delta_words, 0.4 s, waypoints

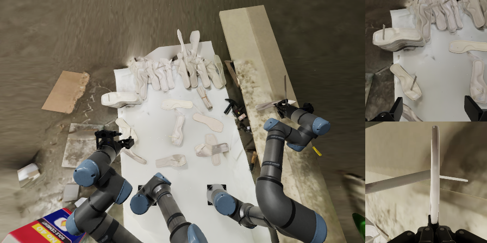R 600 956 311, -16 78 61, 21 63 -75, 3. L -305 788 83, 0 88 47, 100 0 1, 88. Camera 1215, 0 98 21, 100 0 0

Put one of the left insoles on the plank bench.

R down 1 open 40
